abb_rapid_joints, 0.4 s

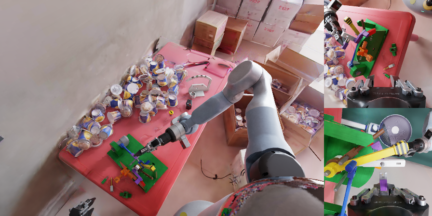R joints -147 -26 64 97 -44 1 66, 416 -129 162, 36 93 7, -29 4 96, 16. L joints -51 -19 81 -119 0 -22 43, 411 102 199, 22 -60 -77, -27 72 -64, 38. Camera 149 61 906, 34 -50 -80, -82 -57 0
T_ROB_R: MoveAbsJ [-147.2,-25.6,63.7,97.0,-43.7,1.4,66.3], vmax, fine, tool0;
T_ROB_R: g_MoveTo 15.6;
T_ROB_L: MoveAbsJ [-50.5,-19.1,81.2,-119.5,-0.1,-22.3,42.5], vmax, fine, tool0;
T_ROB_L: g_MoveTo 37.5;

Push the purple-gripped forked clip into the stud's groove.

T_ROB_R: MoveAbsJ [-148.1,-27.8,64.7,97.9,-42.1,0.0,64.6], vmax, fine, tool0;
T_ROB_R: g_MoveTo 0.0;
T_ROB_L: g_MoveTo 38.0;
